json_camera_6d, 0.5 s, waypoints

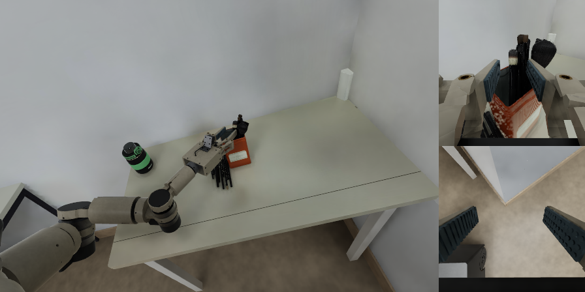R 662 537 434, 44 32 84, 83 20 -51, 76. L 30 -45 696, 56 -57 60, 82 29 -49, 35. Base. Head 32 50. Camera 624, -25 -67 -70
{"right": {"position": [0.662, 0.537, 0.434], "rotation": [0.330, -0.926, 0.181, 0.835, 0.197, -0.514], "gripper": 0.076}, "left": {"position": [0.030, -0.045, 0.696], "rotation": [-0.106, -0.771, -0.628, 0.823, 0.286, -0.491], "gripper": 0.035}, "base": [0.000, 0.000, 0.000], "head": [0.559, 0.870]}

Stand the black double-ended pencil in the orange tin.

{"right": {"position": [0.662, 0.537, 0.434], "rotation": [0.330, -0.926, 0.181, 0.835, 0.197, -0.514], "gripper": 0.076}, "left": {"position": [-0.004, -0.014, 0.665], "rotation": [-0.095, -0.828, -0.552, 0.854, 0.217, -0.472], "gripper": 0.075}, "base": [0.000, 0.000, 0.000], "head": [0.557, 0.870]}
